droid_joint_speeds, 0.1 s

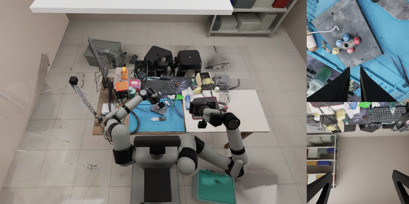R joints 36 70 116 -142 23 -69 -89, 274 -253 421, 78 -1 -62, 1 100 -1, 89. L joints -35 20 -46 -92 -49 -9 -86, 482 -7 79, 4 -7 -100, -58 81 -8, 15. Camera -186 15 1228, 51 -1 -86, -1 -100 0

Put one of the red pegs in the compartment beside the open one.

[0.00, 0.00, 0.00, 0.00, 0.00, 0.00, 0.00, 0.01, 0.02, -0.48, -0.08, 0.55, -0.26, 0.48, -0.09, 0.82]
